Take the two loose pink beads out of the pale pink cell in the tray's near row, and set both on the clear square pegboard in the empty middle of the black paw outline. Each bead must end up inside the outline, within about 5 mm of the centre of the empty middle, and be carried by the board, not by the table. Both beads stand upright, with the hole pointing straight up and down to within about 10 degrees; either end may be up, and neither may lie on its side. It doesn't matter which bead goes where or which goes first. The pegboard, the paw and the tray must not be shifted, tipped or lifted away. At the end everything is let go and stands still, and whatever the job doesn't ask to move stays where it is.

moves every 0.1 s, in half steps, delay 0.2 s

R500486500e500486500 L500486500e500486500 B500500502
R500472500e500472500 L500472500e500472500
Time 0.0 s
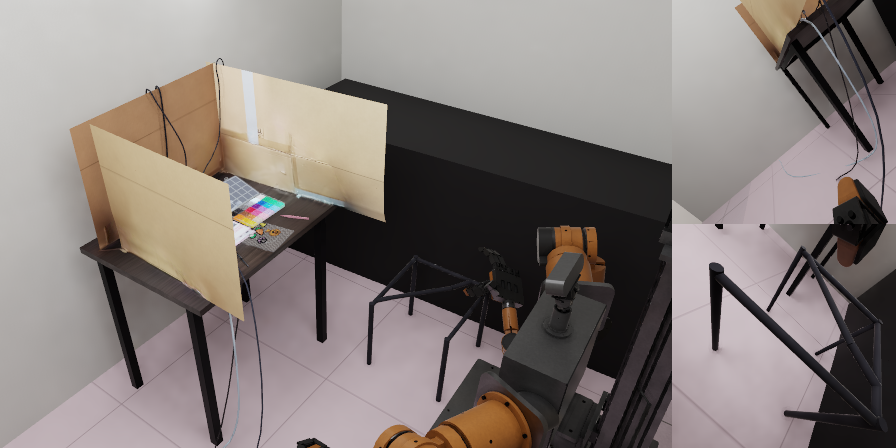C534 R637880701436564543443498418150e715871651 L461878502422536552554497584151e501863425 E500517

R500464500e500464500 L500464500e500464500
R500464500e500464500 L500464500e500464500
R500464500e500466500 L500466500e500466500
R500466500e500466500 L500466500e500466500
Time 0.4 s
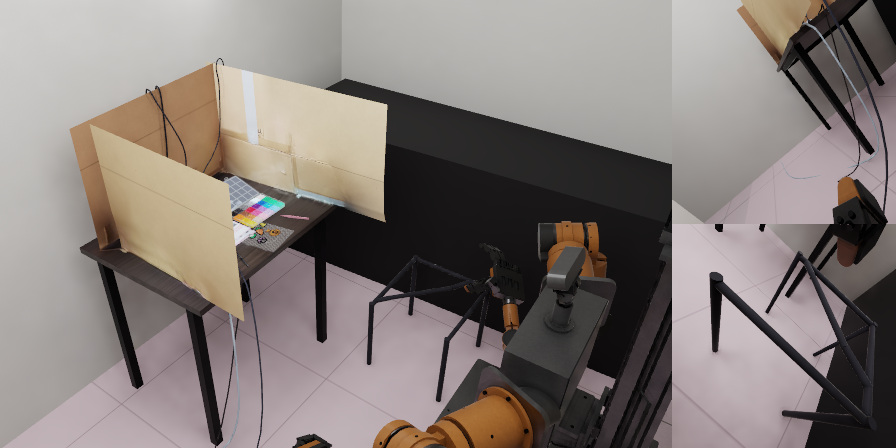C534 R637876701436564543443498418150e715866651 L461874502422536552554497584151e501859425 E500517

R500466500e500466500 L500466500e500466500
R500464500e500464500 L500464500e500464500
R500464500e500464500 L500464500e500464500
R500464500e500464500 L500464500e500466500
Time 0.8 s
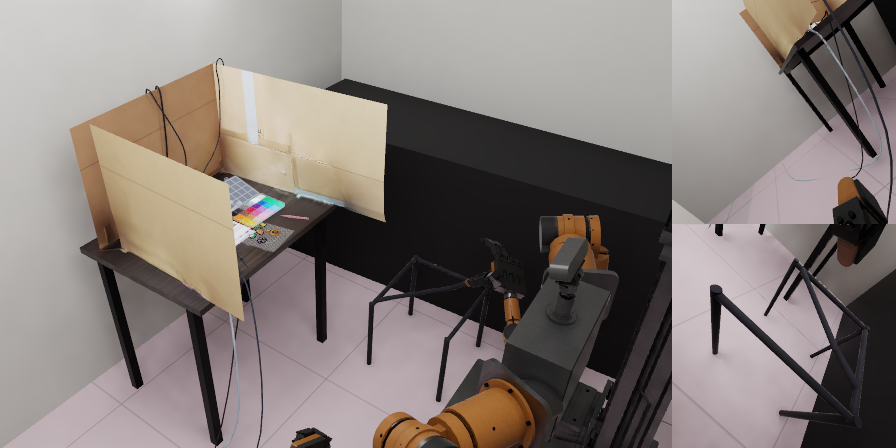C534 R637868701436564543443498418150e715858651 L461866501422536552554497584151e501851425 E500517

R500466500e500466500 L500466500e500466500
R500466500e500466500 L500466500e500466500
R500464500e500464500 L500466500e500466500
R500464500e500464500 L500464500e500464500
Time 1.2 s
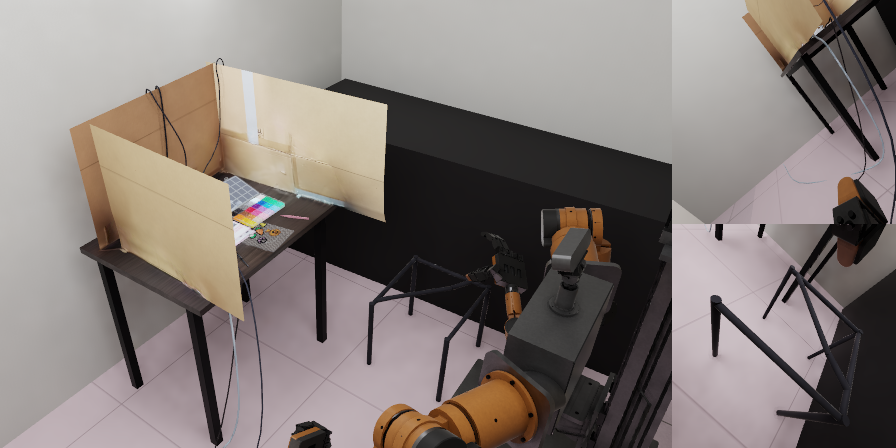C534 R637861701436564543443498418150e715851651 L461859501422536552554497584151e501844425 E500517

R500466500e500464500 L500464500e500464500
R500466500e500466500 L500466500e500466500
R500464500e500466500 L500466500e500466500
R500464500e500464500 L500464500e500466500
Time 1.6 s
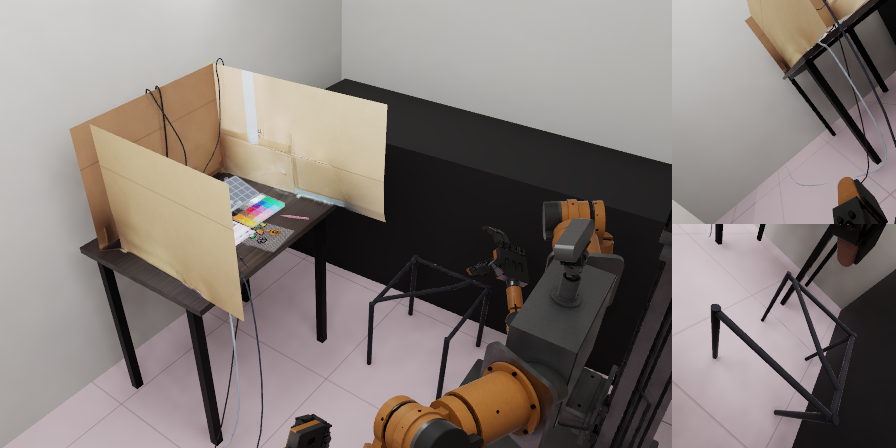C534 R637855701436564543443498418150e715845651 L461853501422536552554497584151e501837425 E500517

R500466500e500464500 L500464500e500464500
R500466500e500466500 L500466500e500466500
R500464500e500466500 L500466500e500466500
R500464500e500464500 L500466500e500464500
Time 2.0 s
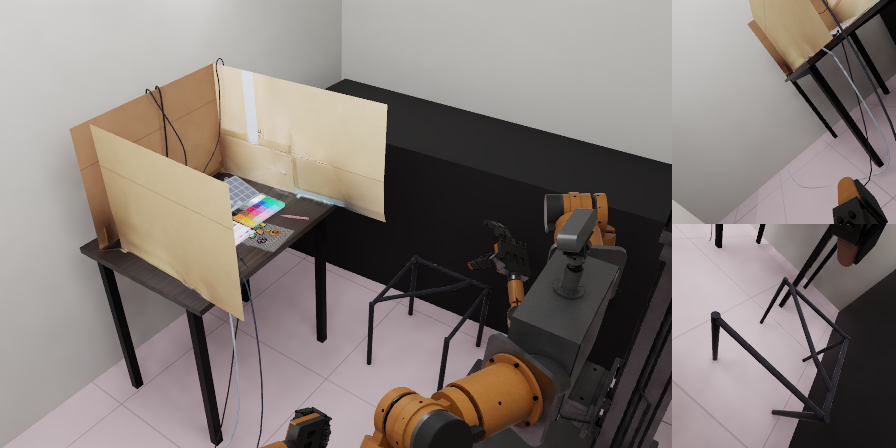C534 R637848701436564543443498418150e715838651 L461846501422536552554497584151e501830425 E500517

R500466500e500464500 L500464500e500464500
R500466500e500466500 L500464500e500466500
R500464500e500466500 L500466500e500466500
R500464500e500464500 L500466500e500466500
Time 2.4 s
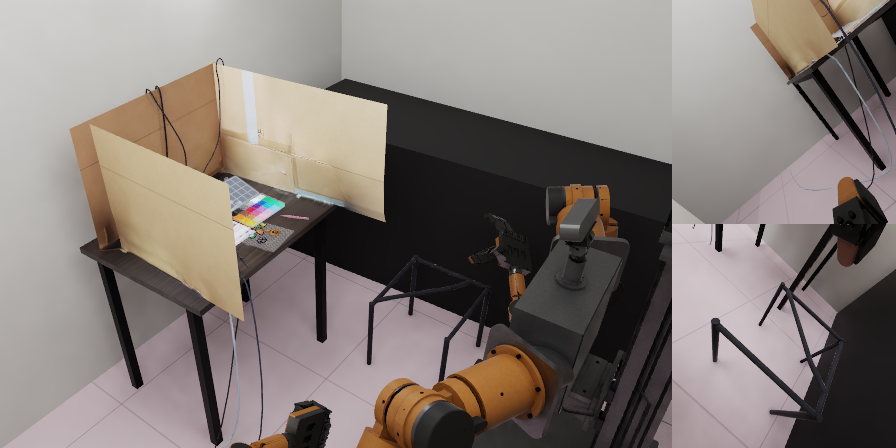C534 R637841701436564543443498418150e715831651 L461839501422536552554497584151e501823425 E500517

R500466500e500464500 L500464500e500464500
R500466500e500464500 L500464500e500464500
R500464500e500466500 L500466500e500466500
R500464500e500466500 L500466500e500466500
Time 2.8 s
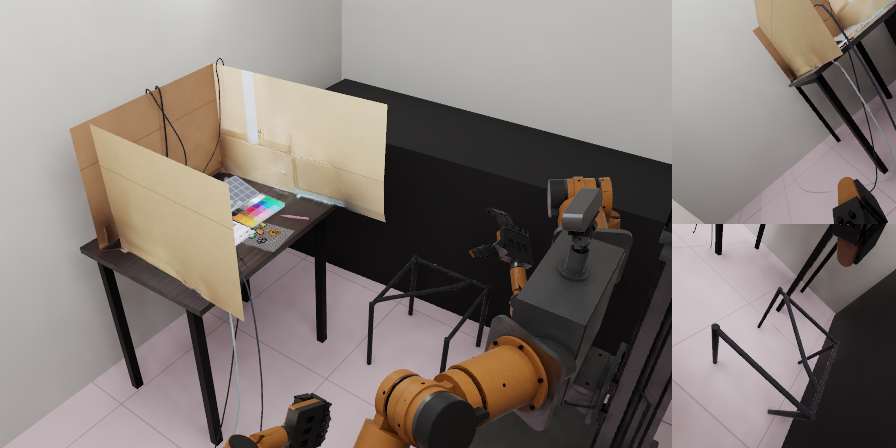C534 R637833701436564543443498418150e715823651 L461831501422536552554497584151e501816425 E500517

R500466500e500466500 L500464500e500466500
R500466500e500464500 L500464500e500464500
R500466500e500464500 L500466500e502464499
R500464500e500464500 L500466500e500466500
